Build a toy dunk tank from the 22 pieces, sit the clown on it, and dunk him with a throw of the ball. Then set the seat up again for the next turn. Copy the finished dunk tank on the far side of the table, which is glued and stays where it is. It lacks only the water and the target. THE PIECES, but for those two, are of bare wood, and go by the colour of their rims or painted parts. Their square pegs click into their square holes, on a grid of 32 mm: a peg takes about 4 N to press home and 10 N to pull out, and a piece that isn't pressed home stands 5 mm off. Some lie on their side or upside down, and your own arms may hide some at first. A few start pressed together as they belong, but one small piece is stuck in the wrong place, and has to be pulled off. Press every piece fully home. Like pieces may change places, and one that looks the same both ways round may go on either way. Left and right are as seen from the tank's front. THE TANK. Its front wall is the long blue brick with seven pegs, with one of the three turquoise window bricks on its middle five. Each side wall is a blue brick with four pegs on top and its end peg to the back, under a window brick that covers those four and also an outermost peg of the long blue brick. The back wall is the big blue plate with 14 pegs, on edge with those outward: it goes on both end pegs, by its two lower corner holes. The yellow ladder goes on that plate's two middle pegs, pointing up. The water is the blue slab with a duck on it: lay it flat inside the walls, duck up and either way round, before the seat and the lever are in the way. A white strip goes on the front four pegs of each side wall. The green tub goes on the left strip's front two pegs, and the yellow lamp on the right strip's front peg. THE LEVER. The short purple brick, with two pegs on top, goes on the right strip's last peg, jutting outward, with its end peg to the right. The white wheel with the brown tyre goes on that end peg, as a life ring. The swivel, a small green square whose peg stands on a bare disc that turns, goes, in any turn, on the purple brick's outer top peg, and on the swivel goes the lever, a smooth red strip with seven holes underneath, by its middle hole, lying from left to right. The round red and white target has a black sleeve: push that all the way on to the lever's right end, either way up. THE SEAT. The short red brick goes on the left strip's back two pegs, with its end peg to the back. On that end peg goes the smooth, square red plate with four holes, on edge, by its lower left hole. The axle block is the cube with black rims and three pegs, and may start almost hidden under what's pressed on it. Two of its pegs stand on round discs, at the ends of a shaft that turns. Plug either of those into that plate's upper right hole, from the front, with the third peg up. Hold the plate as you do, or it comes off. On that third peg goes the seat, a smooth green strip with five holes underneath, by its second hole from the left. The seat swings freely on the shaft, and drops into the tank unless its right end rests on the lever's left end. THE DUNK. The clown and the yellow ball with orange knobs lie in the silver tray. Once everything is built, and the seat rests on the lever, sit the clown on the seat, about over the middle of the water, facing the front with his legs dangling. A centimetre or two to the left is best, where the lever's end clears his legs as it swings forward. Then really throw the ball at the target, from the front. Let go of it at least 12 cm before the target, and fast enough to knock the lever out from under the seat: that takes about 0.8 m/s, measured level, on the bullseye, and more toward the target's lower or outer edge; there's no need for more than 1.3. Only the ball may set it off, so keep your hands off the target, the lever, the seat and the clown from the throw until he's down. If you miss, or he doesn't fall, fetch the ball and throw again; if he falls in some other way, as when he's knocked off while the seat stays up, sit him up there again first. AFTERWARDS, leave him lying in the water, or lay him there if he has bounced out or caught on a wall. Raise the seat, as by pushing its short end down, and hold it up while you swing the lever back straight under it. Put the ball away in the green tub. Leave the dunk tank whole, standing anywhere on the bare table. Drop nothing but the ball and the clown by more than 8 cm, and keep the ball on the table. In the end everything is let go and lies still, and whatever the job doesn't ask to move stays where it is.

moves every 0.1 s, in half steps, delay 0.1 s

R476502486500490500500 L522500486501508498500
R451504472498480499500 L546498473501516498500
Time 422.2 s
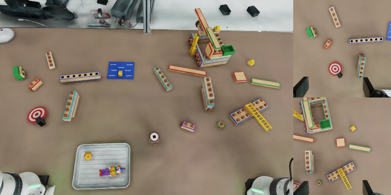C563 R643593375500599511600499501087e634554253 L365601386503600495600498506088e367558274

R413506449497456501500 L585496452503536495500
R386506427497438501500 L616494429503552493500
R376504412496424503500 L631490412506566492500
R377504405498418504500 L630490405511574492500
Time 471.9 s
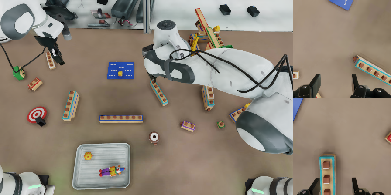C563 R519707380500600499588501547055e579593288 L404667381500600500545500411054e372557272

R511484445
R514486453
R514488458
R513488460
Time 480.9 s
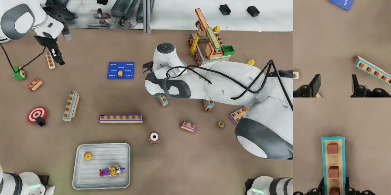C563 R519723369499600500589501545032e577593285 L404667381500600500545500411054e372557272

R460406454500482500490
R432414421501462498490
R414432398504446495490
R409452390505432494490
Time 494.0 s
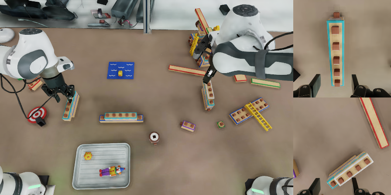C563 R576676363501600501558498581055e620557264 L404698341500596473600499495054e373557272

R562480487496506503500 L495506493
R537488482 L493506492
R521492479 L491504496
R513494477 L490500497
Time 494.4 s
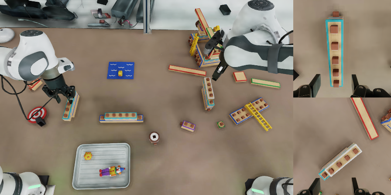C563 R584673365501600501561498579055e624556263 L404699341500596473600499495054e373557272

R511494477 L489496499
R510492478 L490496502
R510492480 L490496502
R508492484 L491496500
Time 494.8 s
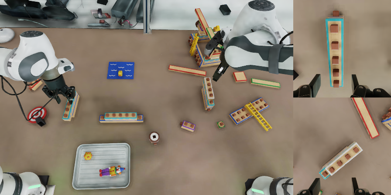C563 R584673364501600501561499579055e624556263 L404699341500596473600499495054e373557272

R508494484 L491496500
R507494486 L491496500
R507494486 L491496500
R507494486 L491496500
R507494486 L491496500
R507494486 L491496500
R506494487 L491496500
R504496491 L493494501
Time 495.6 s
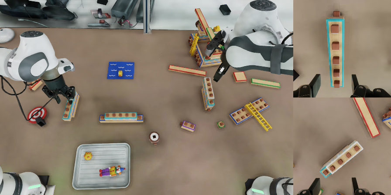C563 R585673363501600500561500579055e625556262 L404699341499596473600500495054e373557272

R501498494 L496496500
L496496498
R496502500
R495502502
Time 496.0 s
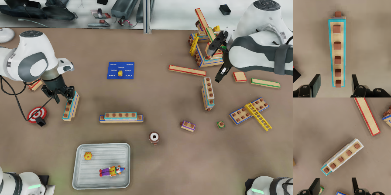C563 R586672362500600500561500579055e626555261 L403699341498597474600500495054e373557271

R495502502
R496502503
R496502503
R496502503
R496502503
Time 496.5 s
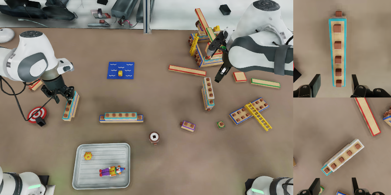C563 R586672362500600500561500579055e626555261 L403698341498597474600501495054e374557271

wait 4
L501520494
L501540489
L503562484
L506572483
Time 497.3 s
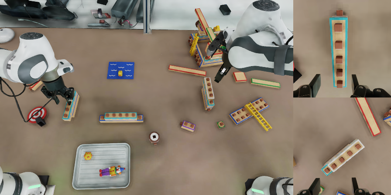C563 R586672362500600500561500579055e626555261 L402700340497597475600502494054e374557271

L510574485
L513558491496498494500
L515554496496498494500
L513548500495500496500
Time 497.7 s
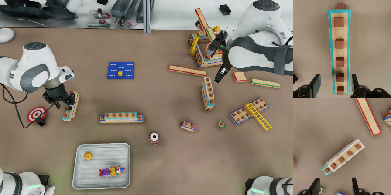C563 R586672362500600500561500579055e626555261 L401707337496597476600502494054e373558274

L513546500
L514544498495498496500
L516540499495498496500
L514538498495498496500
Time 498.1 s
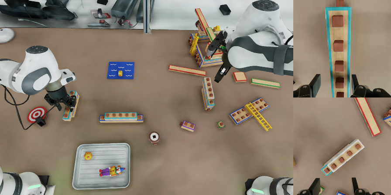C563 R586672362500600500561500579055e626555261 L401711336496597476600502494054e372559278

L513538500
L512538497
L512536497
L513532500
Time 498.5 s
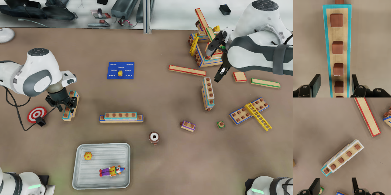C563 R585673362500600500561500579055e625555261 L401714335496597476600502494054e371560280

L513526502
L513522502
L514520502
L513520504
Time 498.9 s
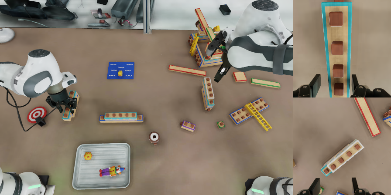C563 R585673362500600500561500579055e625555261 L401715335497597475600502494054e371561281

L513520504
L512520503
L512520503
L512520503
L512520503
L513520504
L512518503
L511514505
L508508506
L507504508
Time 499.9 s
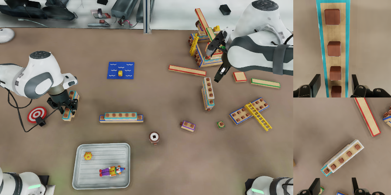C563 R585673362500600500561500579055e625555261 L402717334498597475600501494054e370562283

L506502510
L506502510
L506502510
L506502510
L505502507
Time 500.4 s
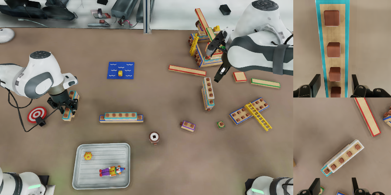C563 R585673362500600500561500579055e625555261 L402717335498597475600501494054e370562283

L505502504
hold
hold
hold
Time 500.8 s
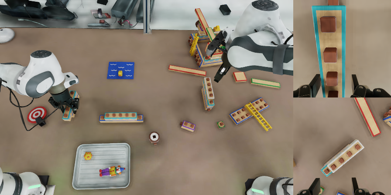C563 R585673362500600500561500579055e625555261 L403718336499597475600500495054e370562284

L497498496
L497498496
L497498496
L497498496
L497498496
L497498496
L496498498
hold
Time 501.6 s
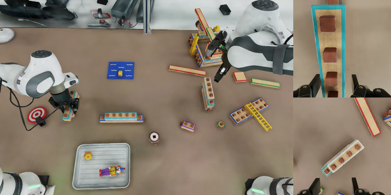C563 R585673362500600500561500579055e625555261 L403718335499597474600500495054e370563285

hold
hold
L497498501500500500460
L497498501500500500460
L497498501502500501460
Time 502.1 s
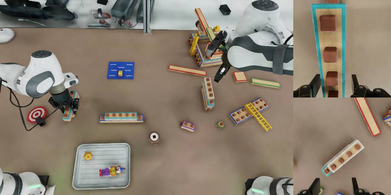C563 R585673362500600500561500579055e625555261 L403718335498597474600500495047e370563285

L499498502502500501460
L500498500502500501468
L500498500502500501468
L500498500502500501468
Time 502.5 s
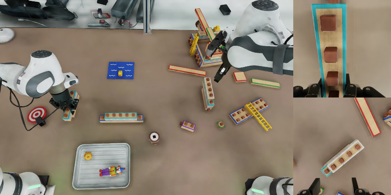C563 R585673362500600500561500579055e625555261 L403718335498597474600500495032e370562284

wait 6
L500468500
L500440500
L538418494501498498490
L579402489
L598414485501496498490
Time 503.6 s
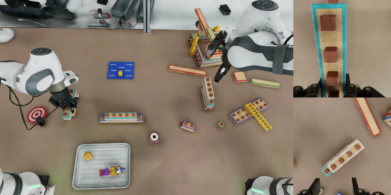C563 R585673362500600500561500579055e625555261 L405713335498597474600501497032e371561281

L604434483501494498490
L597454482499492497490
L576470485497492496490
L565478489496492494490
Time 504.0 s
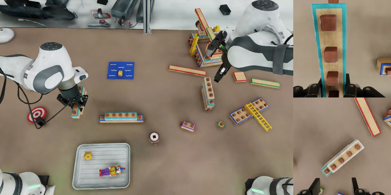C563 R585673362500600500561500579055e625555261 L420704334497597476600502498032e376558275

L557480492496492494490
L554482493495492493490
L553484492494494495490
L550486493494494495490
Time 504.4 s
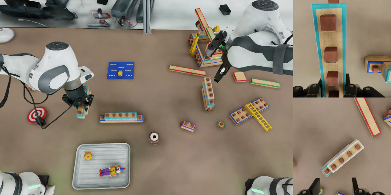C563 R585673362500600500561500579055e625555261 L426702333498597477600502500032e377558274

L544490492494496495490
L535500492493496492490
L529508494493496492490
L527516495493496492490
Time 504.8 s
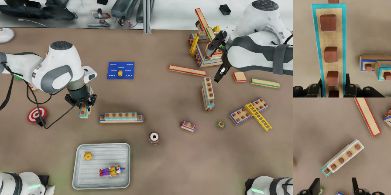C563 R585673362500600500561500579055e625555261 L429701333497597477600503500032e378558274

L527520495493496492490
L528520498495496493490
L526516501495496493490
L522510504496498494490
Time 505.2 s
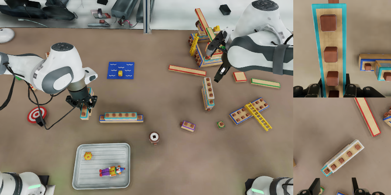C563 R585673362500600500561500579055e625555261 L430703331498597476600502501032e378559276

L519506507496498494490
L519504507
L518504509
L517504506
L517504506
L517504506
L517504506
L517504506
L515506505
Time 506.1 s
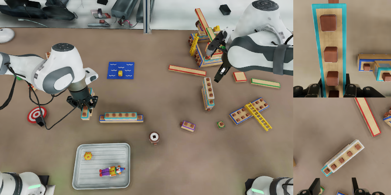C563 R585672362500600500561500579055e625555261 L431703331499597475600502501032e378559277

L513504504
L508504502
L504502500
hold
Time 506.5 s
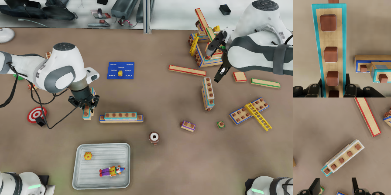C563 R585672362500600500561500579055e625555261 L432704332500597474600500502032e377560279

hold
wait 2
L523498513
L542498524501500498490
L560510533
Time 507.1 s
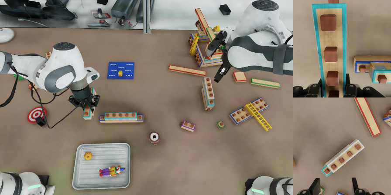C563 R585672362500600500561500579055e625555261 L433704333501597474600500502032e378561280

L563522535500504500490
L555530533
L536540522
L521542512
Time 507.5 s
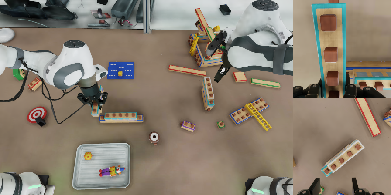C563 R585672362500600500561500579055e625555261 L442706337502597475600498501032e379564286

L508538506
L502532505
L500522504
L504514502
